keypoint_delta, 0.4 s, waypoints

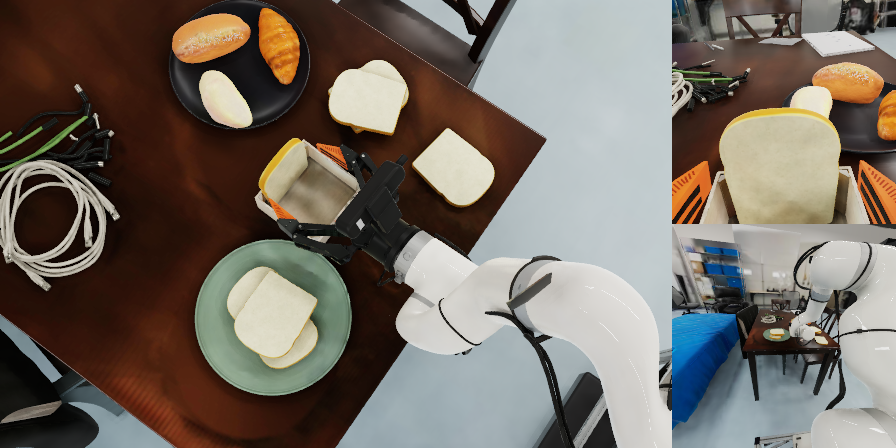R -77 1343 427, -77 18 61, 62 4 78, 120. Camera 1429, 0 97 25, 100 0 0

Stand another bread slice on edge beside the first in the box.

R525463498499490515521558493
